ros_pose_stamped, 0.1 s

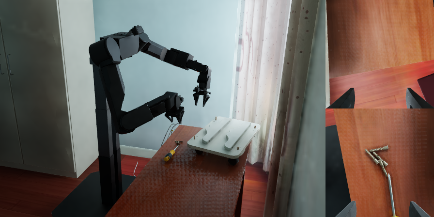R 423 27 160, 7 33 -94, 98 -21 0, 49. L 494 341 164, -6 -34 -94, -98 21 -1, 49. Base. Camera 885 -1628 863, -29 89 -34, 95 31 0
right_pose: {position: {x: 0.4225, y: 0.0271, z: 0.1602}, orientation: {x: -0.764, y: -0.621, z: -0.136, w: 0.108}}
right_gripper: {position: 0.0493}
left_pose: {position: {x: 0.4937, y: 0.3415, z: 0.1643}, orientation: {x: 0.618, y: -0.766, z: 0.116, w: 0.134}}
left_gripper: {position: 0.0489}
base: {forward: 0.0000, left: 0.0000, turn_left: 0.000}

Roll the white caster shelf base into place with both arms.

right_pose: {position: {x: 0.4223, y: 0.0274, z: 0.1601}, orientation: {x: -0.764, y: -0.621, z: -0.137, w: 0.109}}
right_gripper: {position: 0.0491}
left_pose: {position: {x: 0.4937, y: 0.3413, z: 0.1643}, orientation: {x: 0.617, y: -0.766, z: 0.116, w: 0.134}}
left_gripper: {position: 0.0490}
base: {forward: 0.0101, left: -0.0019, turn_left: 0.000}
